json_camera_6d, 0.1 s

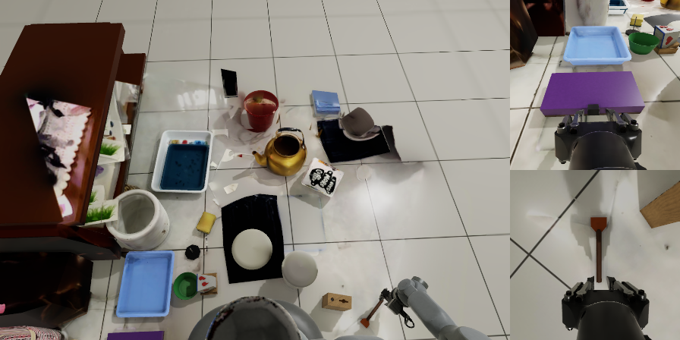R 571 589 1384, 0 48 88, -71 -62 34, 24. L -508 809 1260, -3 -29 96, 100 -3 2, 44. Camera 1542, 0 -48 -88
{"right": {"position": [0.571, 0.589, 1.384], "rotation": [-0.707, 0.620, -0.341, -0.707, -0.621, 0.337], "gripper": 0.024}, "left": {"position": [-0.508, 0.809, 1.260], "rotation": [-0.027, -0.956, -0.291, 0.999, -0.034, 0.019], "gripper": 0.044}}

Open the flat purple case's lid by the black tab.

{"right": {"position": [0.571, 0.589, 1.384], "rotation": [-0.706, 0.620, -0.341, -0.708, -0.620, 0.338], "gripper": 0.024}, "left": {"position": [-0.510, 0.808, 1.260], "rotation": [-0.027, -0.956, -0.292, 0.999, -0.034, 0.019], "gripper": 0.037}}
